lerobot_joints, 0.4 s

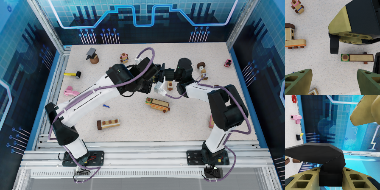R joints 22 101 53 49 -63 -93, 343 -5 244, 8 100 2, -6 -2 100, 24. L joints -57 97 105 -70 -24 -32, 274 17 277, 58 -12 -80, -28 -96 -6, 58. Camera -165 -2 933, 49 1 -87, -1 -100 -2
{"right_j1.pos": 21.7, "right_j2.pos": 100.8, "right_j3.pos": 53.4, "right_j4.pos": 49.2, "right_j5.pos": -62.9, "right_j6.pos": -93.0, "right_grip.pos": 26, "left_j1.pos": -57.2, "left_j2.pos": 96.8, "left_j3.pos": 105.0, "left_j4.pos": -70.3, "left_j5.pos": -24.4, "left_j6.pos": -32.2, "left_grip.pos": 62}

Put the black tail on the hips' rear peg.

{"right_j1.pos": 22.1, "right_j2.pos": 99.6, "right_j3.pos": 54.7, "right_j4.pos": 49.7, "right_j5.pos": -64.6, "right_j6.pos": -93.9, "right_grip.pos": 13, "left_j1.pos": -57.2, "left_j2.pos": 96.8, "left_j3.pos": 105.0, "left_j4.pos": -70.3, "left_j5.pos": -24.4, "left_j6.pos": -32.2, "left_grip.pos": 62}
